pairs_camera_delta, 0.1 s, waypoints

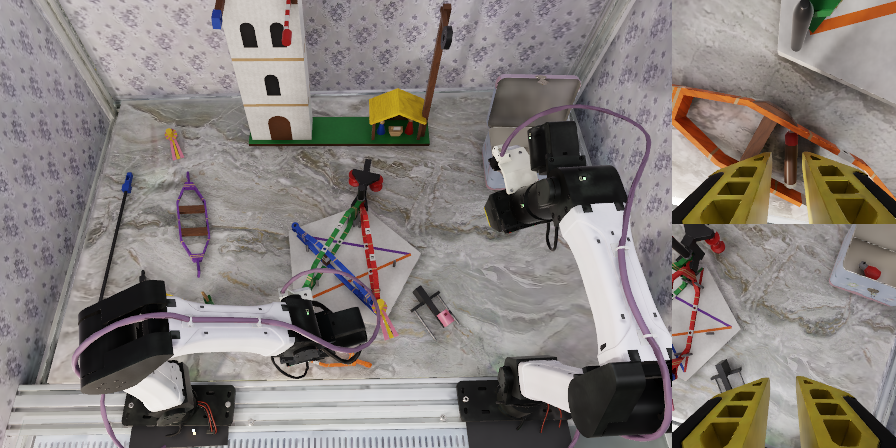R 288 -20 849, -10 10 99, 95 -27 12, 18. L -60 230 943, -5 26 97, 98 -19 10, 20. Camera 953, -2 -49 -87

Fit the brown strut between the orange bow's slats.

R: position x=+0 y=-1 z=+1 rotation rx=+0.1 ry=+0.0 rz=-0.2 grip=-1 | L: position x=+2 y=+2 z=+5 rotation rx=+0.5 ry=+1.1 rz=-0.6 grip=-1
